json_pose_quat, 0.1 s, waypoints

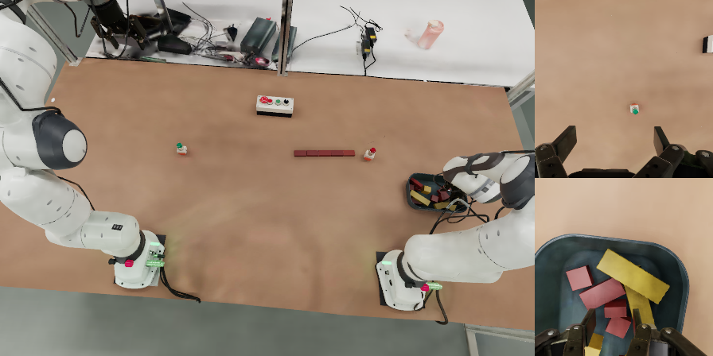R 317 -742 49, -1 0 -100, -100 -10 1, 47. L 584 515 483, 0 -8 -100, -3 -100 8, 88. Camera -141 14 1178, 39 1 -92, 8 -100 2
{"right": {"position": [0.317, -0.742, 0.049], "rotation": [0.004, 0.740, -0.672, -0.002], "gripper": 0.047}, "left": {"position": [0.584, 0.515, 0.483], "rotation": [0.039, 0.999, -0.015, -0.001], "gripper": 0.088}}

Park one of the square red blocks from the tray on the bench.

{"right": {"position": [0.317, -0.744, 0.047], "rotation": [0.004, 0.741, -0.672, -0.001]}}
